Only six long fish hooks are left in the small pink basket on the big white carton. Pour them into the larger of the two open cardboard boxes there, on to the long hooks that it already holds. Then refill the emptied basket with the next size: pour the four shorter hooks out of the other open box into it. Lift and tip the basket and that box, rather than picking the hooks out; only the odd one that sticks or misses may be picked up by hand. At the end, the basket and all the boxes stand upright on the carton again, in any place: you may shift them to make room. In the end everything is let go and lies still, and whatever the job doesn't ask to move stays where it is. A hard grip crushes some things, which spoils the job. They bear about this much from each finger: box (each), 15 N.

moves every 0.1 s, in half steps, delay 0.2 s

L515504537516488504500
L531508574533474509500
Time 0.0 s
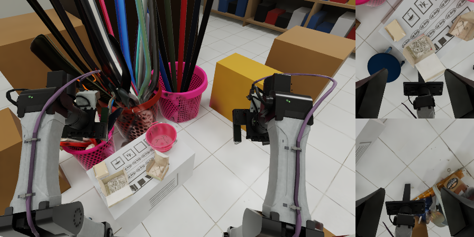C546 R556622346509590543600494492087 L423623351505588547600495499087

L569526592539474508500
L590528597543476507500
L601538603540478504494
L607548608538478504494
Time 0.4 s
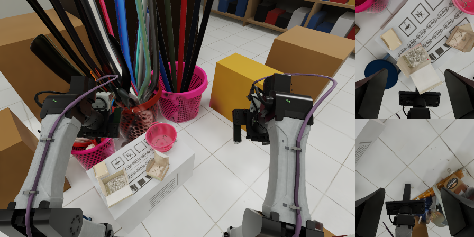C546 R556622346509590543600494492087 L432630358500585552600499501087

L606552610536478504482
L609558608534478505485
L607556604536480506476
L608552600536480504485
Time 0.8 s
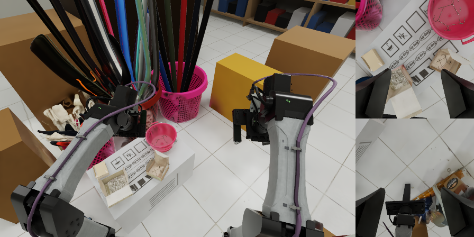C546 R556622346509590543600494492087 L452641370495579561600503503072

L613530605540480500486
L620510612545480497495
L621506610543484497500
L619504606541486494500
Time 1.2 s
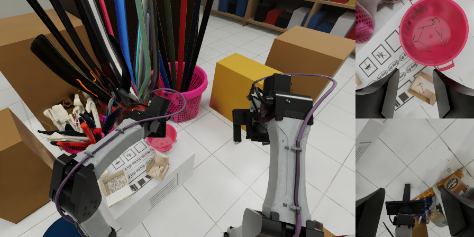C546 R556622346509590543600494492087 L471654382490572569599508506049

L598514588535486495500
L580528571529488496500
L546546540516492502500
L522560518505494505500
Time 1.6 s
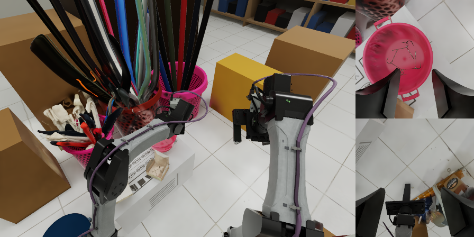C546 R556622346509590543600494492087 L490662395487562577599509509048

L508536511504494503500
L501520508504494503500
L499510506504494501500
L499506506504496501500
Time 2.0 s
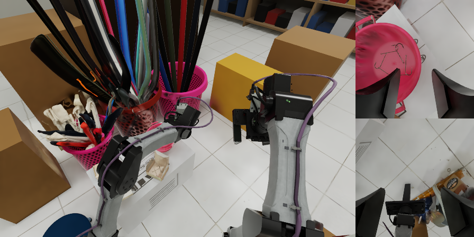C546 R556622346509590543600494492087 L494670397486561578599511510048

L499506504504496501500
L499508504
L500508502
L500508502
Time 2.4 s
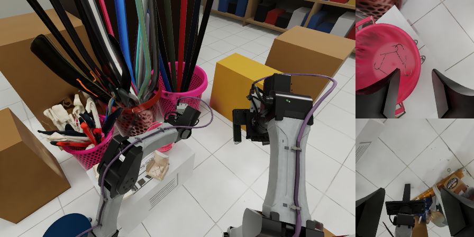C546 R556622346509590543600494492087 L494670397485561578599511510048

L500506500
hold
hold
hold
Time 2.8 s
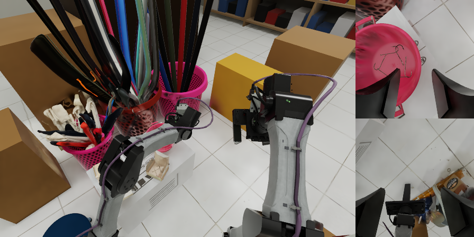C546 R556622346509590543600494492087 L494671398484560579599511512048

hold
L501522516
L503542533502504498500
L498558538500504498500
L492558535498506500500
L485536532498502500500
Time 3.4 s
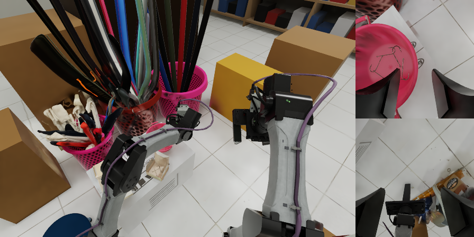C546 R556622346509590543600494492087 L495675399484559579599511512048

L486514528
L491502519
L498494514
L500496510
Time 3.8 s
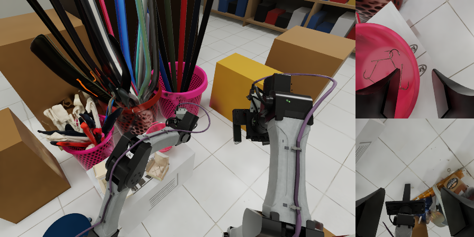C546 R556622346509590543600494492087 L492682402482560578598512513048

L499498508
L499498508
L499498508
L499498508
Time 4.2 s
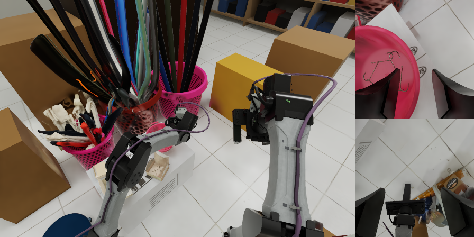C546 R556622346509590543600494492087 L492682403483559579598511513048

L501496506
L503496505
L504494503
L504494503
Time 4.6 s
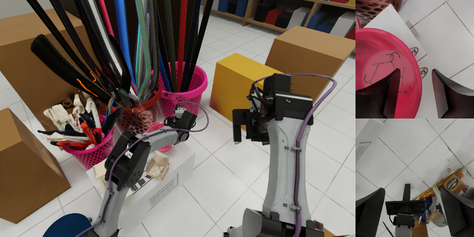C546 R556622346509590543600494492087 L492682404484560578599511511048

L502494502
L502494502
L502494502
L502494502502498500460
L502494502502498500460
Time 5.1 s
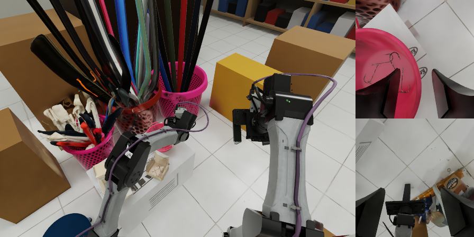C546 R556622346509590543600494492087 L492682404485561578599511510048

L502496502502498500467
L500500500502498500492
hold
hold
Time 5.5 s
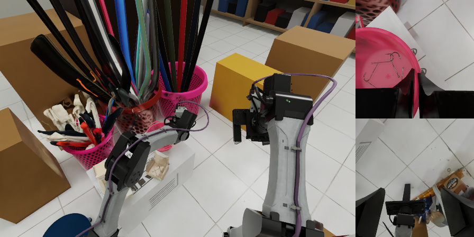C546 R556622346509590543600494492087 L492681404485560578599511511004

hold
L493462491496494497496
L489426482491492495496
L486386475490488486496
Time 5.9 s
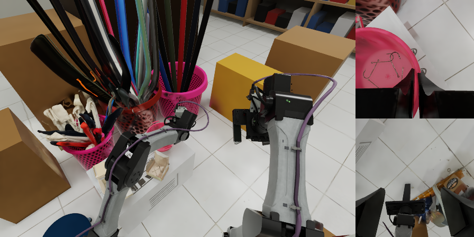C546 R556622346509590543600494492087 L492681404485560578599511511004

L483360469489484478496
L474342460491480466496
L466324456495476457496
L459322451500472447496
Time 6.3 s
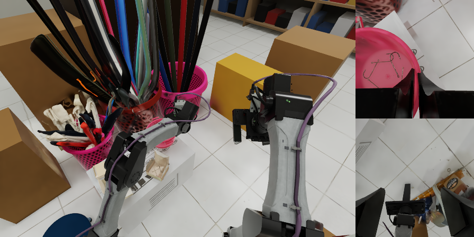C546 R556622346509590543600494492087 L493670404484563576599505516004

L456330445503468442496
L449388425495468443496
L443438410488468446496
L441456408493470442496
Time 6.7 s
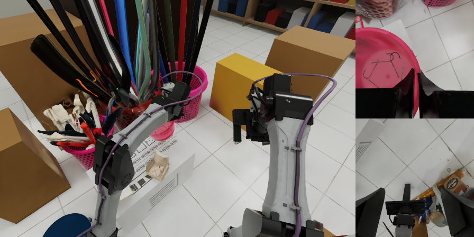C546 R556622346509590543600494492087 L488646401488564576593481530004

L445458412499472439496
L446452415508472436496
L448440419514474433496
L444440418518476434496
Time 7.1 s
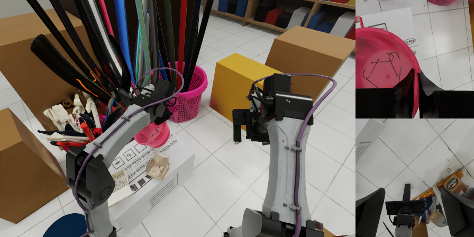C546 R556622346509590543600494492087 L477642389491569572580462546004

L442446420520478434496
L443456422521482441496
L449464427521484445496
L455474440519488456496
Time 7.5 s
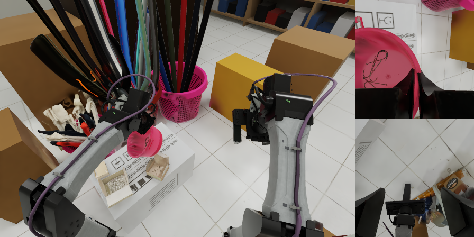C546 R556622346509590543600494492087 L465638375497566575559440554004

L457482451515488468496
L478486470512494478496
L499486484509500483496
L511486492508504487496
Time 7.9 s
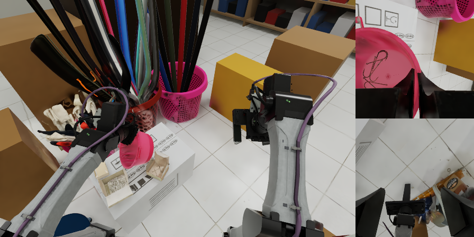C546 R556622346509590543600494492087 L454637366498561579542429556004

L511486492508506489496
L509488491508506489496
L509488491507504491496
L507488491505504493496
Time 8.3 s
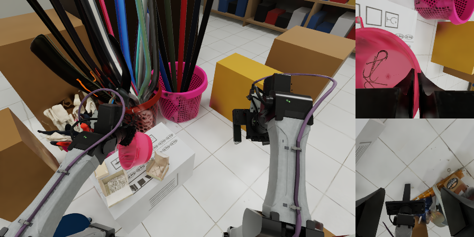C546 R556622346509590543600494492087 L454637365499560580540427556004

L507486495505502495496
L504492499
hold
hold
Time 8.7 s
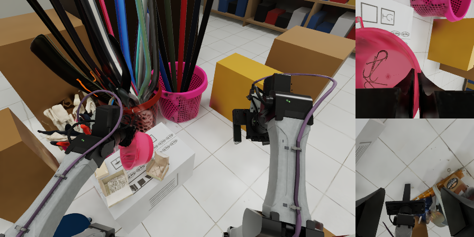C546 R556622346509590543600494492087 L455636364502558581538424553004

hold
hold
L497490481509504479496
L495476465519510456496
L475470450524506447496
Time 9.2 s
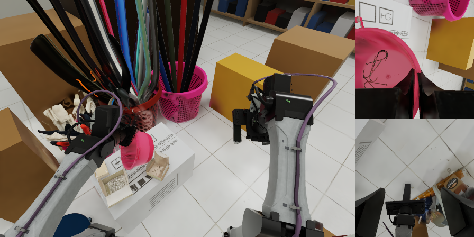C546 R556622346509590543600494492087 L455636364503558582537424552004

L467460450531506444496
L464468460530504450496
L463482466527504456496
L474490474524506461496
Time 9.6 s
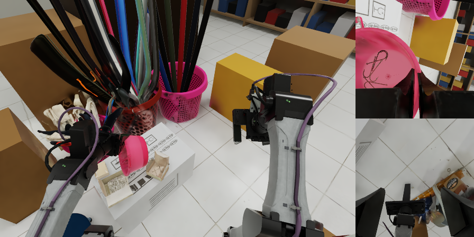C546 R556622346509590543600494492087 L447635356512546588516412544004

L479492479522508465496
L489490482521512471496
L492488485520512475496
L498488486520514477496
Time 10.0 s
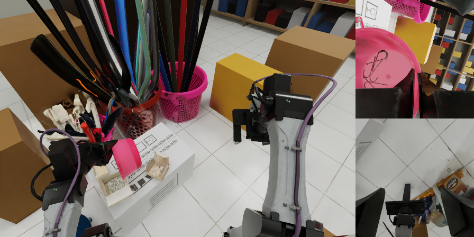C546 R556622346509590543600494492087 L438638352514534593496407535004

L500488486519512479496
L498490488517512480496
L496490487517512480496
L494492487517510482496
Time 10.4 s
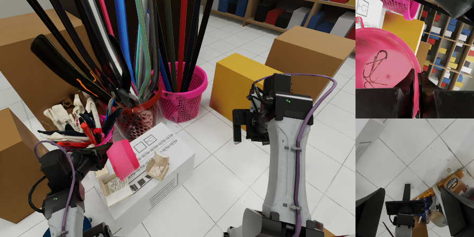C546 R556622346509590543600494492087 L435639350518525595485405528004

L494494485517510482496
L495494483517512482496
L492492485519512483496
L490494484519512481496
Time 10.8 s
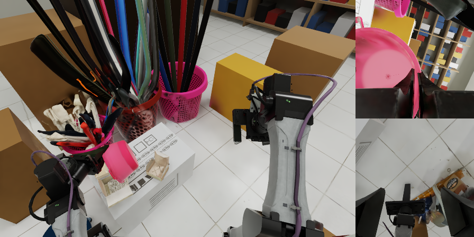C546 R556622346509590543600494492087 L432641348520517597476405521004

L490496484519512481496
L486504484516510478496
L482514483514508478496
L478524488508504477496
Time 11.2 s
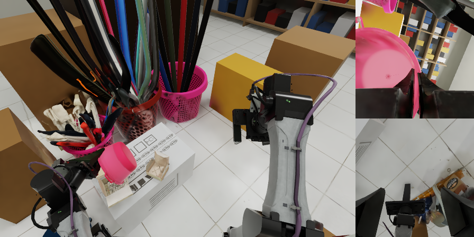C546 R556622346509590543600494492087 L429642346522506597468406513004

L477526492503500478496
L486510496502502488496
L496498497503502494496
L502496498
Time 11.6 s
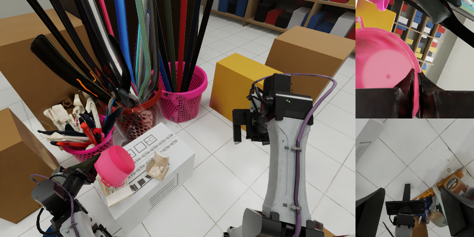C546 R556622346509590543600494492087 L425648345521501598456411511004

hold
L500504500
L500506500497502495496
L500506502497502495496
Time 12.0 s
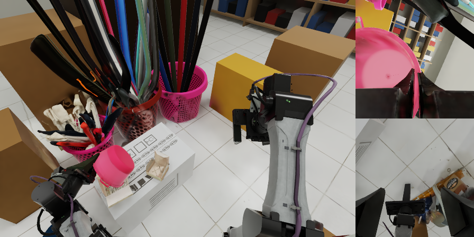C546 R556622346509590543600494492087 L425647345522499598456411509004

L498506502
L498504502
hold
hold
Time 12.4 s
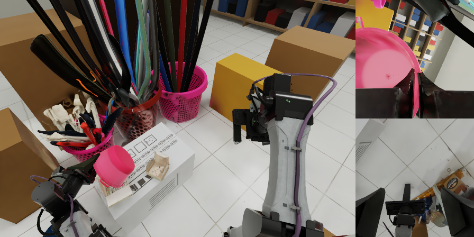C546 R556622346509590543600494492087 L425647344523499597455411509004

hold
hold
hold
hold
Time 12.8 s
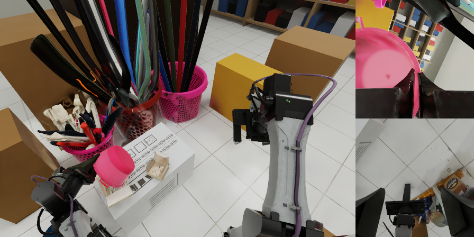C546 R556622346509590543600494492087 L425648345523500597454412510004

L499506506490494502496
L498512512481488507496
L503502517475486518496
L507494519473484528496
L509492522468482538496
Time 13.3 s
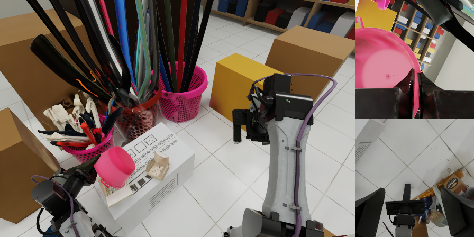C546 R556622346509590543600494492087 L426648345521504598454412514004

L511496520463480545496
L520492525455484554496
L528490527452486561496
L536486528453492568496
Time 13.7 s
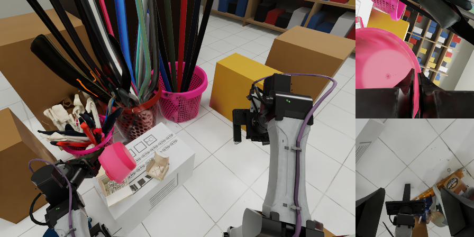C546 R556622346509590543600494492087 L429643348516518597470407523004

L532490527454492572496
L534498532458496572496
L539494534464502575496
L546494544470508576496
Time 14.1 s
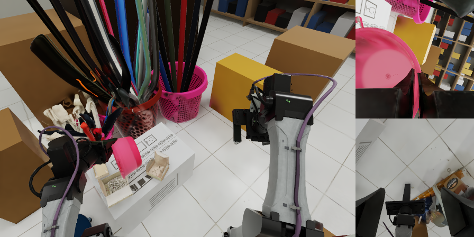C546 R556622346509590543600494492087 L440636353513540591499409541004

L552494555474512577496
L555500563476516577496
L558498570480520578496
L557500578484524578496
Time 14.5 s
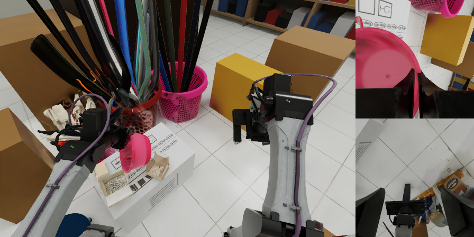C546 R556622346509590543600494492087 L454635363508560580534423554004

L556504580486528577496
L552508581488530577496
L550512581492534578496
L552516583498534577496
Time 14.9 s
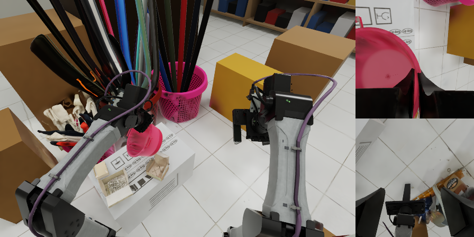C546 R556622346509590543600494492087 L468635378500568573564444552004

L552518583502536575496
L555526588511534571496
L558532594518534566496
L546586570515532563496
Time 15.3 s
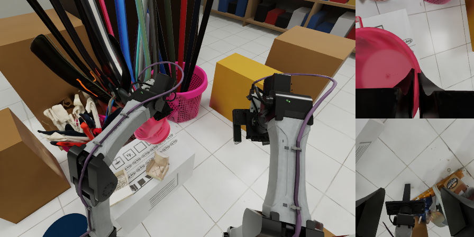C546 R556622346509590543600494492087 L481638394493568573586468538004

L538626554511530560496
L522650528506524556496
L517654519505520547496
L508624513507514535496
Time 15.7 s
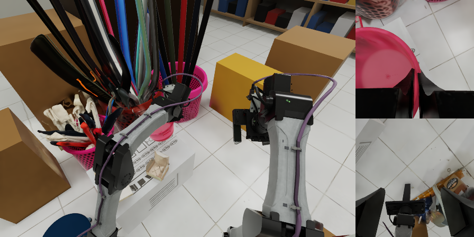C546 R556622346509590543600494492087 L489655402489566575597492522004

L504590513508510526496
L505544523512506516496
L508518528513504510496
L505506521511502508496
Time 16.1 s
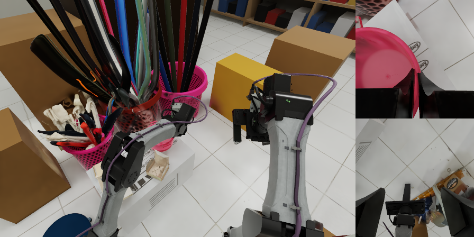C546 R556622346509590543600494492087 L491677402486567573599507513004

L500506514509502509496
L497508508506500511496
L495510503504500513496
L492512501502500512496
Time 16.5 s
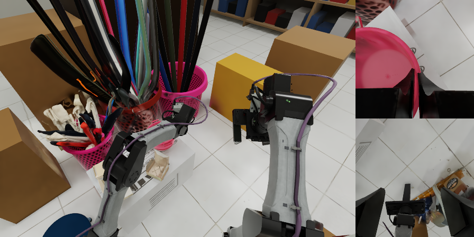C546 R556622346509590543600494492087 L492677404488564576599505512004

L492512501502500512496
L492512501502500512496
L496508499501500508496
hold
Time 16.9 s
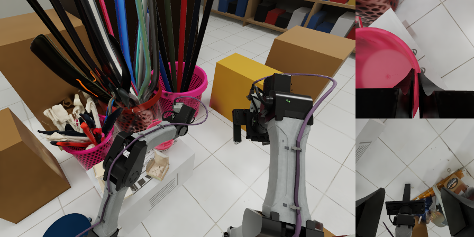C546 R556622346509590543600494492087 L492677405486563576599507512004

hold
hold
hold
hold
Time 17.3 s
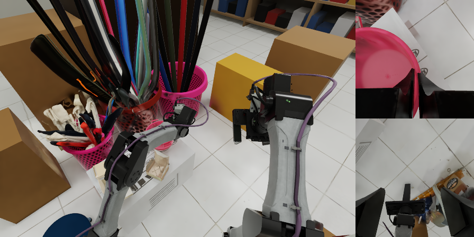C546 R556622346509590543600494492087 L491678405485562577599511511004

R500494514506498501500 L500508500
R498488528514496500500 L500516500
R474498536526482504500 L500516500500500500540
R452508545537470510500 L502512500500500500540
R423526537545458513500 L502508502500500498533
R408526534552450514500 L502508500498500500505
